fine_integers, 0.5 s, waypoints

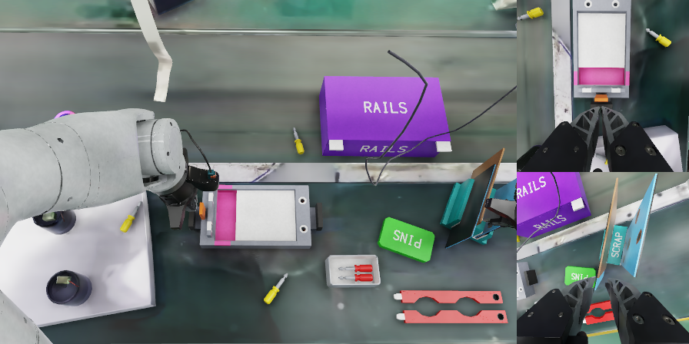R 290 -435 164, 24 7 -97, -30 -94 -14, 22. L 336 126 114, 0 -14 -99, -100 -1 0, 0. Camera 96 -2 859, 38 0 -92, 1 -100 1
29001,-43527,16385,-29735,4908,-3415,2169,33618,12561,11352,21579,-21367,1567,0

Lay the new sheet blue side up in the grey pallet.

22735,-41297,17769,-26221,-813,-12189,2228,33622,12553,11352,21560,-21378,1560,0
